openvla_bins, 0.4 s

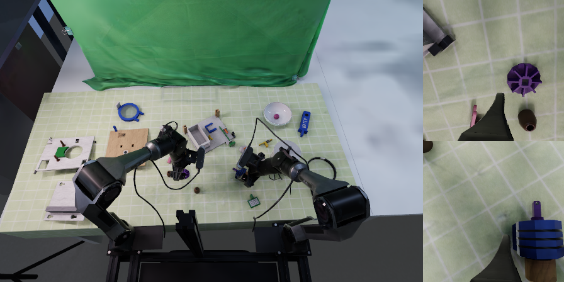R 128 120 953, -45 23 86, 46 -77 45, 61. L -114 109 940, -1 50 87, -14 86 -50, 66. Camera 934, 0 -49 -87

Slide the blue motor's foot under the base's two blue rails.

125 130 133 128 128 128 155 128 128 128 128 128 128 167
